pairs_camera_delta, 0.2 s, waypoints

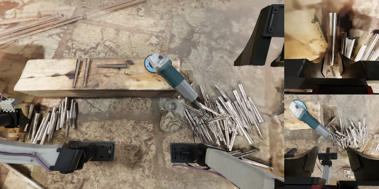R 286 -83 278, 3 -22 98, 100 3 -2, 87. L -684 154 666, 3 -8 100, 100 4 -3, 31. Camera 703, 0 -27 -96

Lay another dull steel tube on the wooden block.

R: position x=+0 y=+0 z=+0 | L: position x=-3 y=+2 z=+6 rotation rx=+0.2 ry=-0.8 rz=+0.2 grip=+1
